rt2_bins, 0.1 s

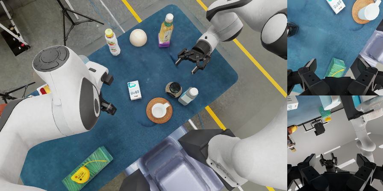R 407 -335 244, -23 97 3, -90 -23 37, 85. L 439 77 375, -14 5 -99, -86 -49 10, 85. Camera 276 -6 985, 17 -12 -98, -57 -82 0

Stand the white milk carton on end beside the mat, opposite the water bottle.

0 132 133 134 128 133 128 1 132 122 122 129 129 133 0
